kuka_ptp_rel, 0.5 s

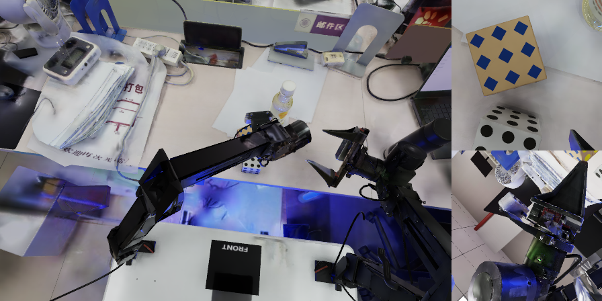R joints -8 74 32 17 -77 108, 295 -182 202, 36 93 -9, -67 19 -72, 87. L joints -55 125 110 -66 -26 -67, 324 -30 92, 40 14 -91, 26 -97 -4, 87. Camera 22 41 785, 37 2 -93, 11 -99 2

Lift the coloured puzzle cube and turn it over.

R: GRIP(87.5)
L: PTP_REL {A1 -0.36, A2 9.04, A3 13.12, A4 -9.85, A5 -8.12, A6 -14.77}
L: GRIP(87.7)
